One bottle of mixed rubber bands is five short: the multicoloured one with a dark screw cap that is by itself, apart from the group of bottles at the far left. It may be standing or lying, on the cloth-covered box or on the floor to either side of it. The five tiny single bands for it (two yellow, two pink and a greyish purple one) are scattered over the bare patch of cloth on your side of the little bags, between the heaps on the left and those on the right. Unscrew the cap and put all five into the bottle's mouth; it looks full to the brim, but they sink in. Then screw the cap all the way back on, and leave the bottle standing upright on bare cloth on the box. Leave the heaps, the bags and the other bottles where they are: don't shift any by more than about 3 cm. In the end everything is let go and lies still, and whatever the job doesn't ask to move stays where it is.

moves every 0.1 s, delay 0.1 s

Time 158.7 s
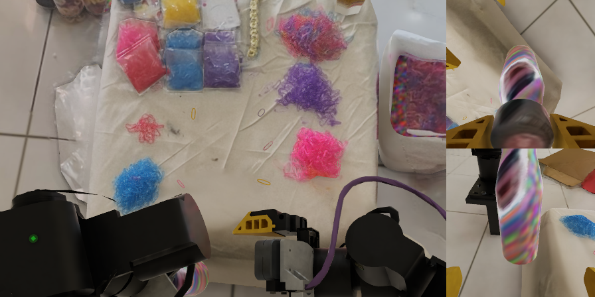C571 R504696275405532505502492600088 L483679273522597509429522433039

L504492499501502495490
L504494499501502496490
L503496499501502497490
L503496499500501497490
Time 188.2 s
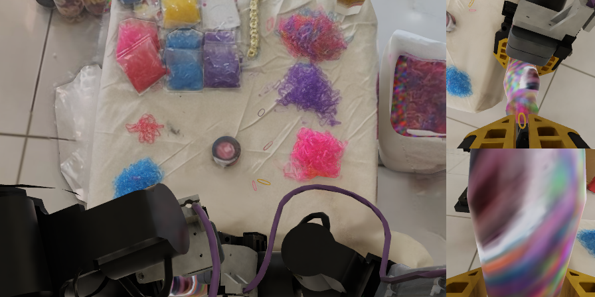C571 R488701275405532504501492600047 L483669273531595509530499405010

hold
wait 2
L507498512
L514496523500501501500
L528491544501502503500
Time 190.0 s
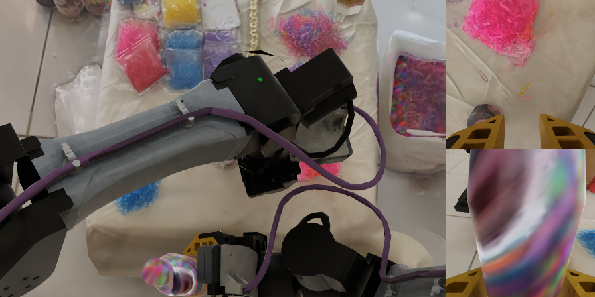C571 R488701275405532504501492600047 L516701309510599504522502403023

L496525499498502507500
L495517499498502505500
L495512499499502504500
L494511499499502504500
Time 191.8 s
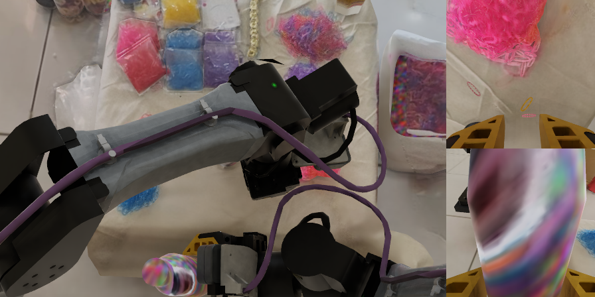C571 R488701275405532504501492600047 L516708309506600503522501402023

L497502499
L497500499
L498499499
L498499499
L498499499
L498499499
L498499499
L498499499
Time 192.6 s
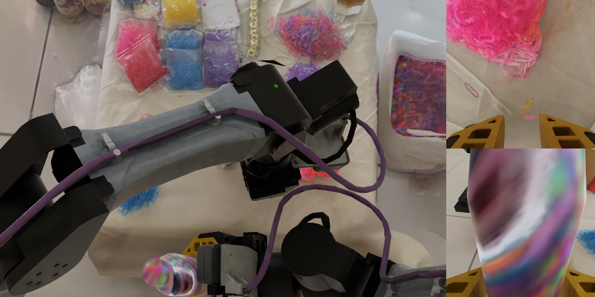C571 R488701275405532504501492600047 L515709309505600502522501402023

L499498500
L500498500
L501498501
L501498501
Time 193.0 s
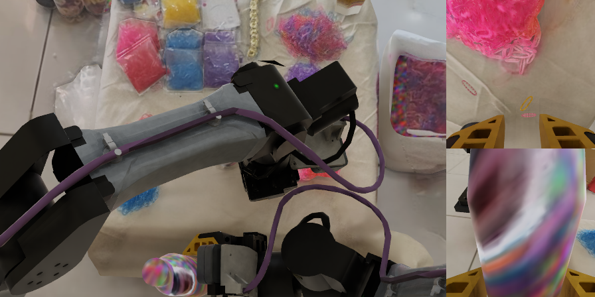C571 R488701275405532504501492600047 L515709309504600502521501402023

L501498501
L501497501
L501504499499500501500
L501511497498500503500
L500515497498500504500
L499515496498500504500
L499511497498500503500
L498510498
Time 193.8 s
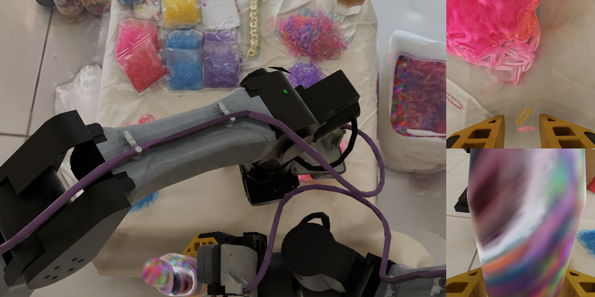C571 R488701275405532504501492600047 L514715308499600499520500402023

L499508499
L499508498
L499508499
L499508499
L499508498
L499508499
L499508499
L499508499
L499508498499499502477
L499508499499499502477
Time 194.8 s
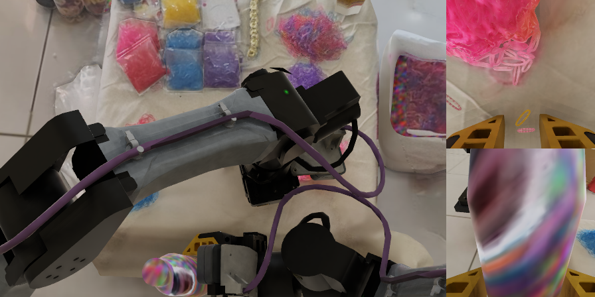C571 R488701275405532504501492600047 L514715308499600500520500402015

L499507497498499501493
L499507497
L499507497
L499508497
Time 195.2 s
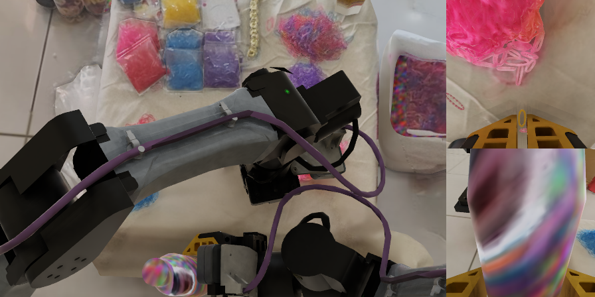C571 R488701275405532504501492600047 L514715309498600500520501402003

L500495498499499499498
L501482498500499497498
L499463496501498494498
L497444493501497491498
L491424485503496486498
L486412477504495483498
L477414467503495483498
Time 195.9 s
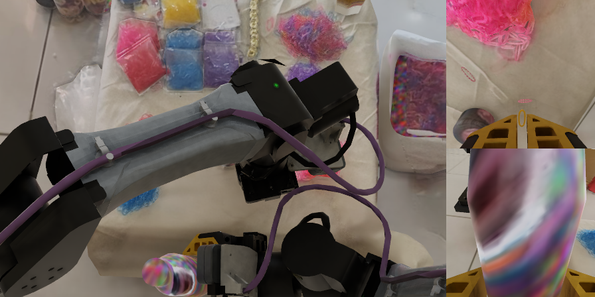C571 R488701275405532504501492600047 L512699307507600505521503402003

L471425458500495485498
L468435455499495487498
L467438454498494487498
L465439453499494487498
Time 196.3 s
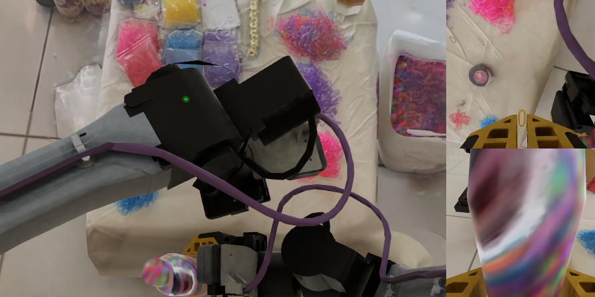C571 R488701275405532504501492600047 L505678298519598509524504403003

L463441452499494486498
L457458445497495490498
L451475440496495495498
L458499451495495498498
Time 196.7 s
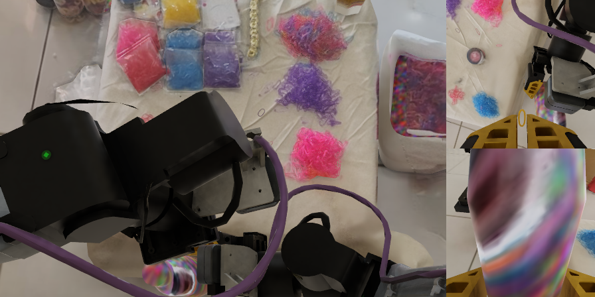C571 R488701275405532504501492600047 L492659281532594511525503403003

L468514466496495500498
L481518484498494499498
L490514493499494498498
L497504498500495495498
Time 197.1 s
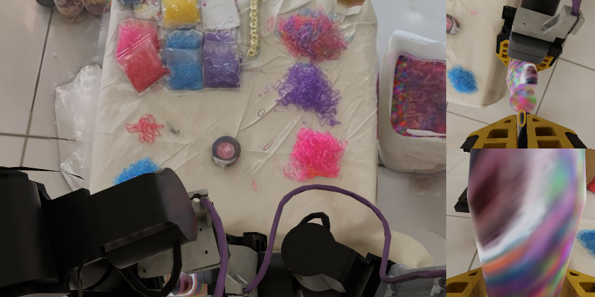C571 R488701275405532504501492600047 L483664273527596507526500403003

L501497501501496493498
L503494501502496493498
L504495502502497493498
L504495502502497493498
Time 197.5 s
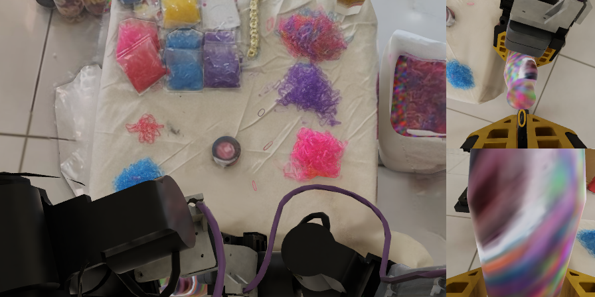C571 R488701275405532504501492600047 L482665272525597507527500404003

L504495502502497493498
L504495502502497493498
L504495502502497493498
L504495501502497493498
L504495501502497493498
L503495501501498493498
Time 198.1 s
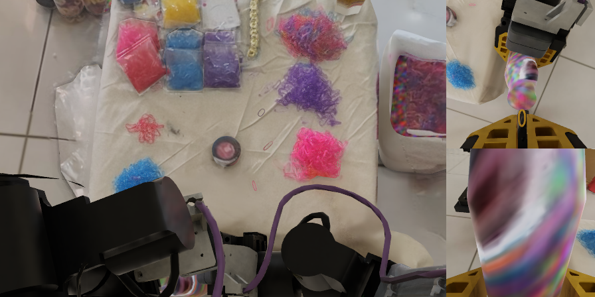C571 R488701275405532504501492600047 L482665272526596508528500404003

L503496501501498494498
L503497501501498495498
L503497501501498495498
L503497501501498495498
L503497501501499495498
L503497501501499495498
L503497501501499495498
L503497501501499495498
L503497501501499495498
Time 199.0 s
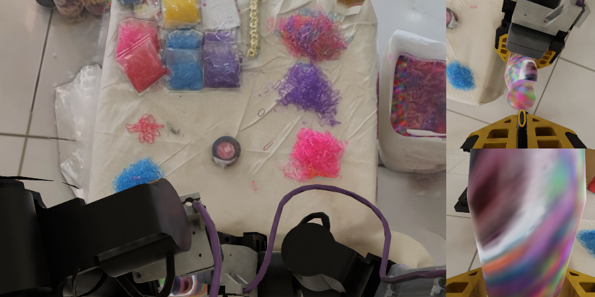C571 R488701275405532504501492600047 L482665272527596508528500404003

L503497501501499496498
L502498501500499497498
L502499501
hold
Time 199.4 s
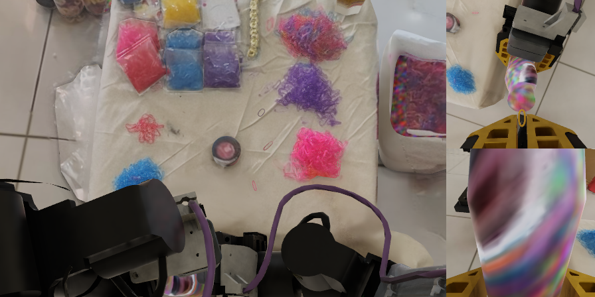C571 R488701275405532504501492600047 L483664272531595509529500404003

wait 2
L501506500
L501512500
L500514500
L501512501
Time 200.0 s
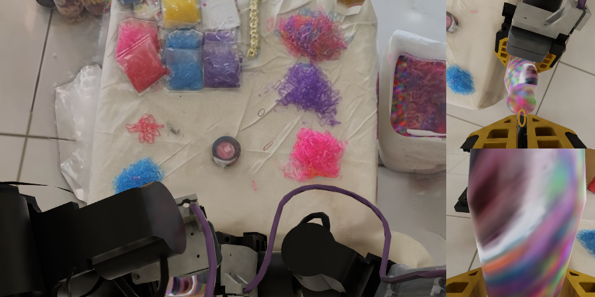C571 R488701275405532504501492600047 L483667272530595509529500404003

L503506502
L503503502
L502501502
hold
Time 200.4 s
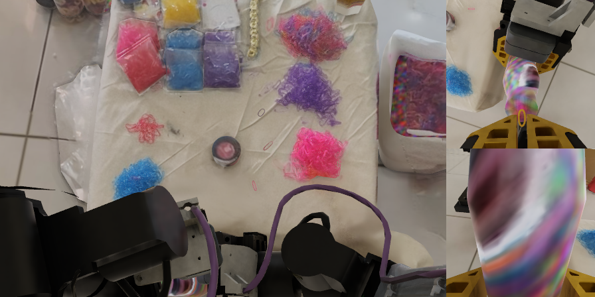C571 R488701275405532504501492600047 L483669272530595509529500404003

L500500501500499499514
L500500501500499500512
L500500501500499500509
hold
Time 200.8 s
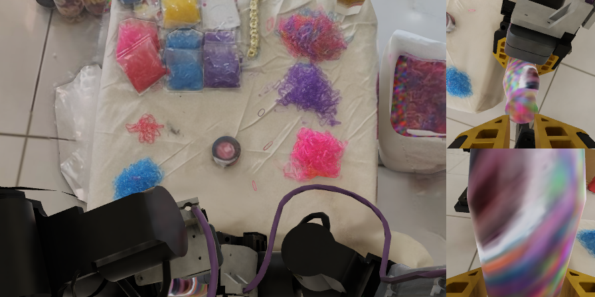C571 R488701275405532504501492600047 L483669272531595509529500404015

hold
hold
L505498511498494500500
L510497522496488500500
L522493544493477500500
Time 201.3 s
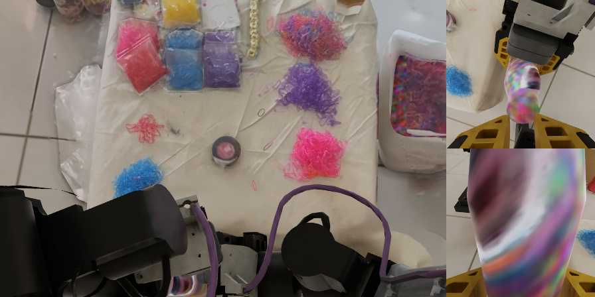C571 R488701275405532504501492600047 L483669274530595510532500405015

L533488559490469499500
L539487566489464498505
L539490565488462498505
L536504555487460498505
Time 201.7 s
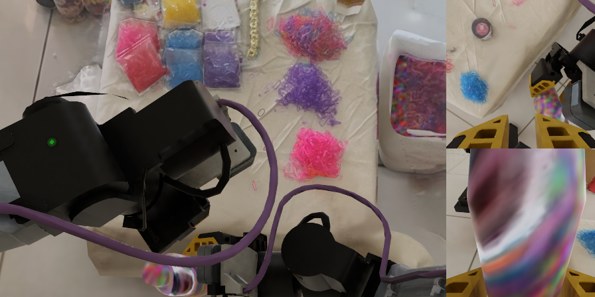C571 R488701275405532504501492600047 L493667293525596513561494421018

L532516546486458499500
L527537532485457500500
L529550527486456499500
L529562521488455499505
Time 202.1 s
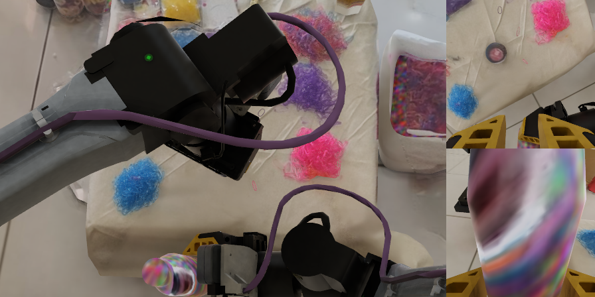C571 R488701275405532504501492600047 L504674308520597511587488453021

L529570518490454498505
L521570508491463502500
L515566500492473506500
L509553493493484508500
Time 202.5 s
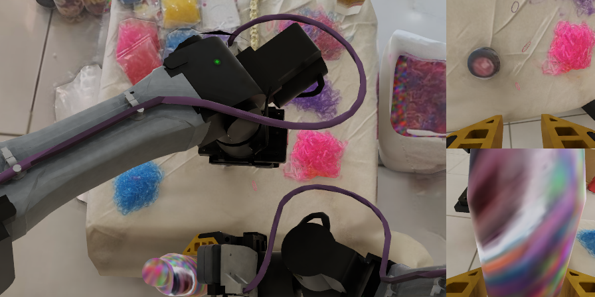C571 R488701275405532504501492600047 L510693312514599507599486493026

L503546488494492509500
L497536488495496509500
L495529490496498508500
L495521493497499507500
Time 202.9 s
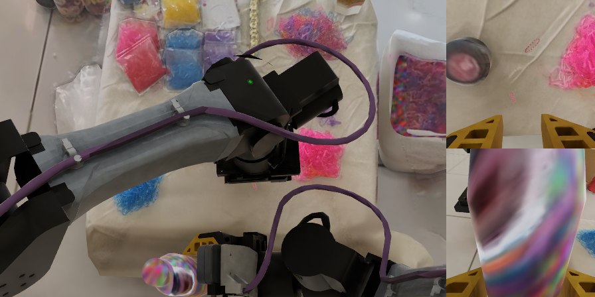C571 R488701275405532504501492600047 L513704310509599503599490503026

L495517495498500506500
L494515495498500506500
L494515495498500506500
L493515495498500507500
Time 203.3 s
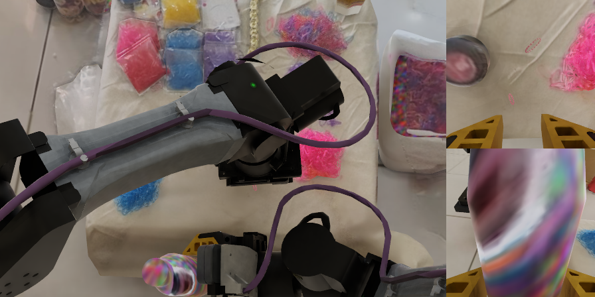C571 R488701275405532504501492600047 L513705309509600503599490504026

L493515495498501507500
L493515495498501507500
L494515495498501506500
L494515495498501506500
L493515495498501507500
L493514495498501507500
L493514495498501507500
L493514495498501507500
L494514495498501506500
L494514495498501506500
L494514495498501506500
L493514495498501507500
L493514495498501507500
L494513496498501506500
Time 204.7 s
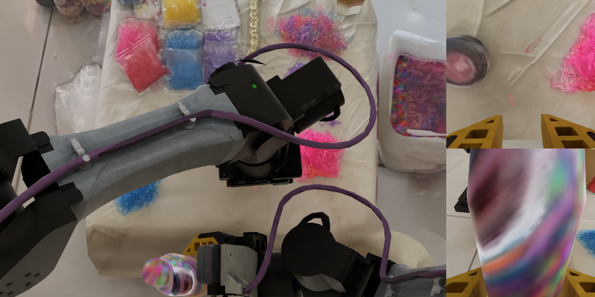C571 R488701275405532504501492600047 L513706309509600503600491504026

L495510497499501505500
L495509497499500504500
L495509497499500504500
L495509497499500504500
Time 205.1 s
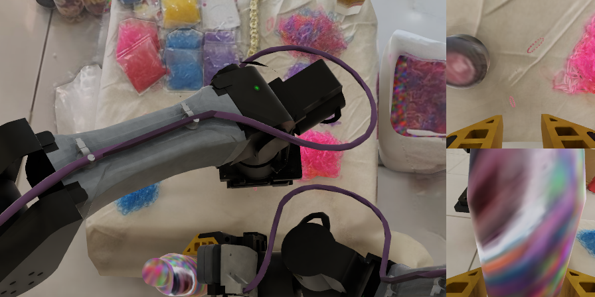C571 R488701275405532504501492600047 L513707309508600503600492504026

L495508497499501504500
L496508497499501504500
L496507498499501504500
L496507498499501504500
L496506498499501504500
L496506498499500503500
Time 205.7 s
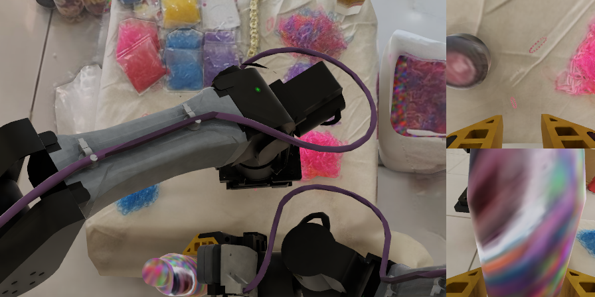C571 R488701275405532504501492600047 L513707309507600503600493504026

L496505498499500503500
L496505498499500503500
L497512496497501505500
L497519494496501507500
L496523494496501508500
L496520494496500507500
L496514496497500505500
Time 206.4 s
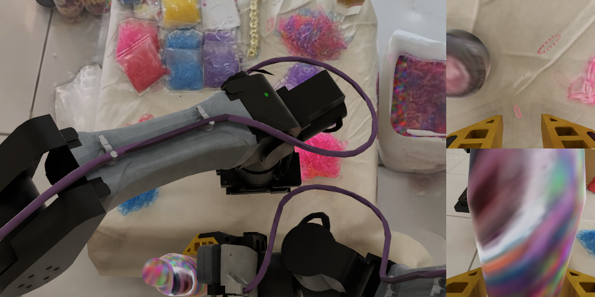C571 R488701275405532504501492600047 L512713307502600500600498504026

L496512497497500505500
L496510498498500504500
L497508498498500504500
L497508498498500504500
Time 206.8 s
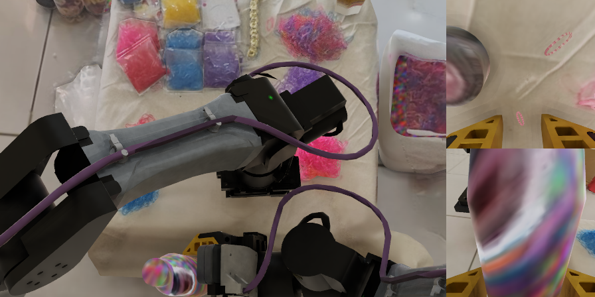C571 R488701275405532504501492600047 L512715307501600499600499504026

L497508498498500504500
L497508498498500504500
L497508498498500504500
L497507498498500503500
L497507498499501503500
L497507498499501503500
L497507498499500503475
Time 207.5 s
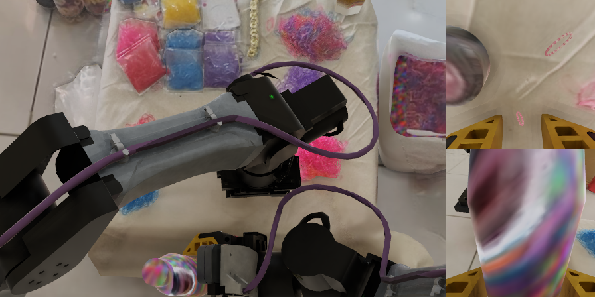C571 R488701275405532504501492600047 L512715307500600499600500504026

L497507498498500503475
L497508498498500503491
L497507498498501503500
L497507498498501503500
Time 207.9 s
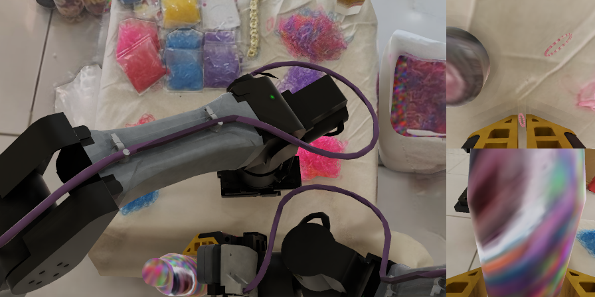C571 R488701275405532504501492600047 L512715307500600499600500504002

L497507498498501503500
L498495498500506501499
L499482499501512499499
L498462497503524496499
L496443495504534493499
L493426491507541490499
L491415487508545488499
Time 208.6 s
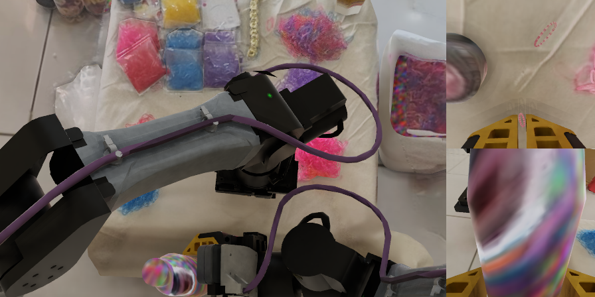C571 R488701275405532504501492600047 L511710307501600500599499485002

L487416481509546488499
L482424475509547491499
L479430471509548492499
L478433468510548493499
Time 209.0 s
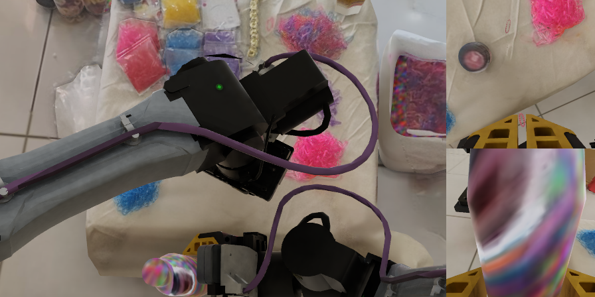C571 R488701275405532504501492600047 L509687304515599508584492446002

L476435466511548493499
L476436465512547493499
L471442459511541494499
L466448453509534494499
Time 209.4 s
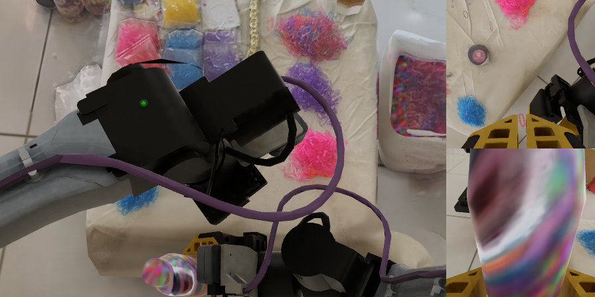C571 R488701275405532504501492600047 L501669295525596511549497413002

L458461443506523495499
L449475435503515497499
L454497446500508499499
L464510463
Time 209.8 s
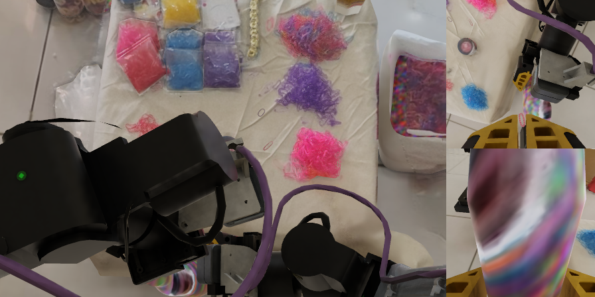C571 R488701275405532504501492600047 L491660279531594510530500405002

L478513483
L487510492
L495500496501498496499
L498494499502499494499
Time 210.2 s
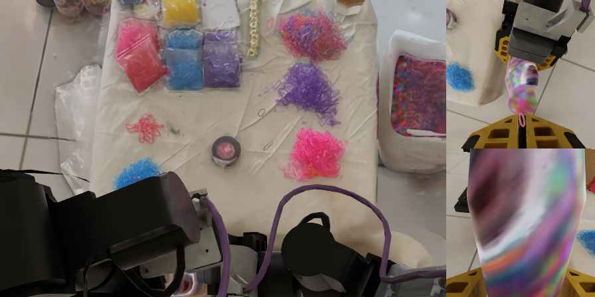C571 R488701275405532504501492600047 L483666273526596507529499404002

L501491500502499493499
L501490500502499493499
L501490500502499493499
L500491500502500493499
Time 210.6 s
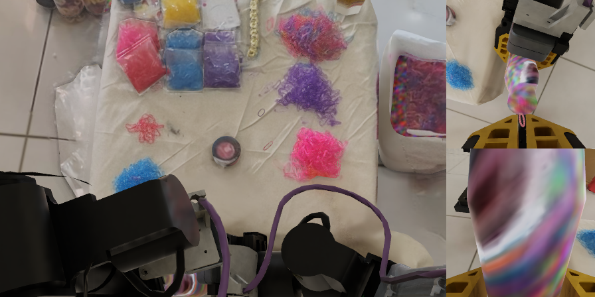C571 R488701275405532504501492600047 L483666273525596507530499405002

L501491500503500493499
L500491500503500493499
L500491500502500493499
L500491500502500493499
L500491499502500493499
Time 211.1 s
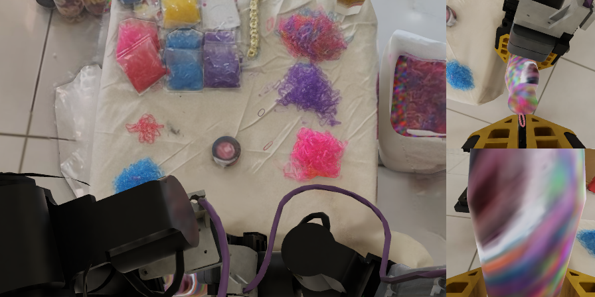C571 R488701275405532504501492600047 L483666273526596508530500404002

L500491500502500493499
L500491500502500494499
L501491499502500494499
L500491500502500494499
L500491500502500493499
L500491500502500494499
L500491500502500494499
L500491500502500493499
L500491500502500494499
L500491500502500494499
L500491500502500494499
L500491500502500494499
L500491500502500493499
L501492500502500494499
L501495500501500496499
L502498500
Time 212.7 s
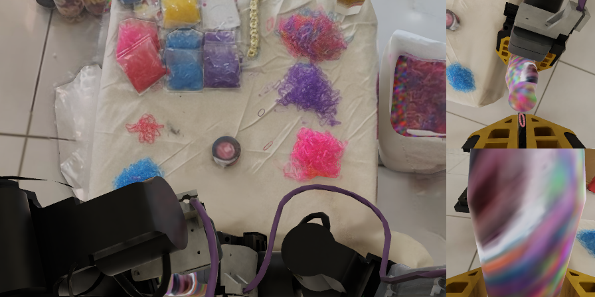C571 R488701275405532504501492600047 L483664272529595509530500404002

L502499500
L502499500
L502499500
L502499500
L502504500
L502510500
L501513500
L502511500
